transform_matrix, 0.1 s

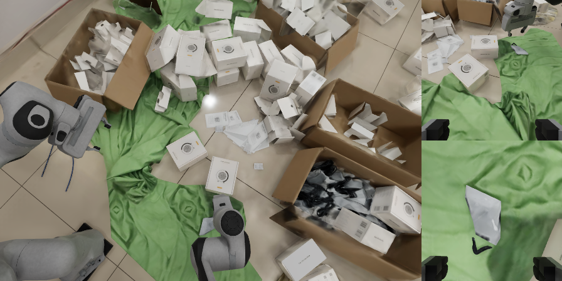R 413 -33 111, -1 7 -100, 71 70 4, 78. L 403 484 340, 17 -55 -82, -95 -30 1, 78. Camera 386 12 1092, 28 18 -94, 56 -83 1
right matrix: -0.705 0.709 -0.012 0.413 0.707 0.704 0.065 -0.033 0.055 0.038 -0.998 0.111; gripper: 0.078
left matrix: 0.253 -0.952 0.171 0.403 -0.779 -0.305 -0.548 0.484 0.574 0.005 -0.819 0.340; gripper: 0.078

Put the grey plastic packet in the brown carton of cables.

right matrix: -0.730 0.683 -0.007 0.408 0.682 0.730 0.037 -0.038 0.030 0.022 -0.999 0.110
left matrix: 0.252 -0.952 0.170 0.403 -0.779 -0.305 -0.548 0.484 0.574 0.006 -0.819 0.340
